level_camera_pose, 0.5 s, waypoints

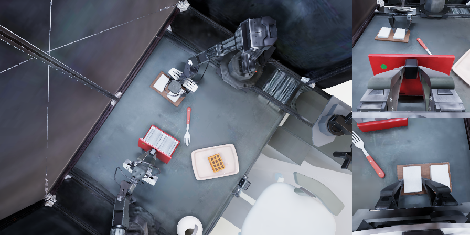R -7 1154 206, -36 82 -44, -78 -1 62, 53. L -111 1018 -86, 44 49 75, 86 0 -51, 22. Camera 1182, -1 100 7, 100 1 0
R498789302464582456422499562053 L472755228544549575586500449022

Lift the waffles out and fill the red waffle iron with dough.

R499773295465582455421500561013 L472755228544549575586500449000
